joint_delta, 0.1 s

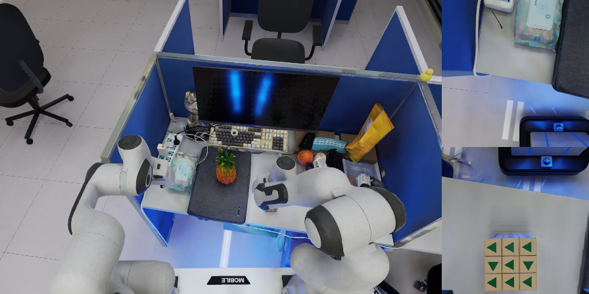R joints -38 -2 54 -159 8 158 -125, 376 -203 133, 0 2 -100, 2 100 2, 78. L joints 0 -40 -1 -156 0 115 46, 328 300 340, -1 2 -100, -3 -100 -2, 78. Camera -140 17 1261, 57 1 -82, -1 -100 -2

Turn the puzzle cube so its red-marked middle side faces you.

R504475501484514491492499 L500500500500500500500501
